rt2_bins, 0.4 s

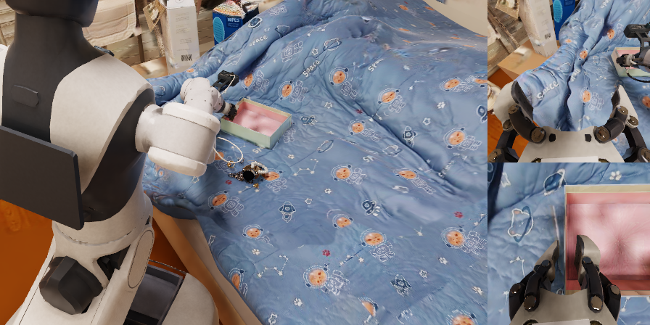R 644 -51 38, 70 -13 -70, -18 -98 0, 23. L 456 230 216, 95 -17 -25, -17 -99 3, 126. Camera -601 -613 1041, 68 28 -67, 38 -93 0

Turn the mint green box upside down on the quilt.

0 128 128 130 128 127 128 255 128 128 128 128 128 128 0
